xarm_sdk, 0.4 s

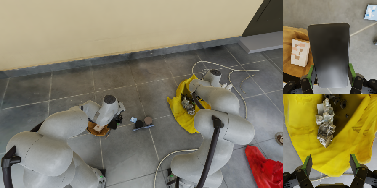R 527 -485 176, 0 0 -100, 42 -91 0, 82. L 366 177 131, 4 6 -100, -23 -97 -7, 70. Camera -128 4 1224, 57 -3 -82, -1 -100 3
right.set_servo_cartesian([527.2, -485.4, 175.7, 179.9, -0.2, 24.7])
right.set_gripper_position(799)
left.set_servo_cartesian([366.2, 177.2, 131.4, -176.1, -1.6, -13.2])
left.set_gripper_position(675)

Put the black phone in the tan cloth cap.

right.set_servo_cartesian([527.2, -485.4, 175.7, 180.0, -0.3, 24.8])
right.set_gripper_position(803)
left.set_servo_cartesian([364.2, 241.5, 138.6, -178.1, -1.4, -21.0])
left.set_gripper_position(289)
